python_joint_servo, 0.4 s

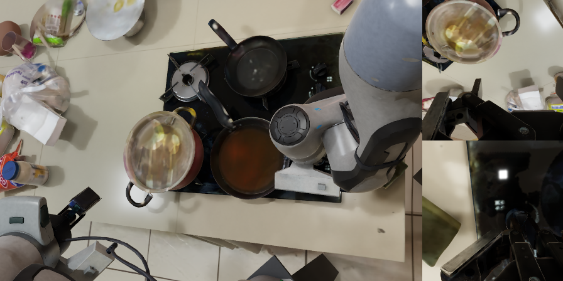R joints 39 2 20 -163 -4 165 110, 184 -18 38, 0 1 -100, 74 67 0, 15. L joints 5 -63 6 -160 2 125 7, 346 389 402, 48 0 -88, -2 100 -1, 88. Camera -5 -6 963, 42 16 -90, -59 -70 -40
right.servo_j([0.674, 0.032, 0.345, -2.841, -0.072, 2.876, 1.924])
right.gripper.move(0.015)
left.servo_j([0.082, -1.105, 0.111, -2.785, 0.029, 2.188, 0.127])
left.gripper.move(0.088)

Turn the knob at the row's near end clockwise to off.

right.servo_j([0.682, -0.048, 0.347, -2.850, 0.012, 2.801, 1.891])
right.gripper.move(0.030)
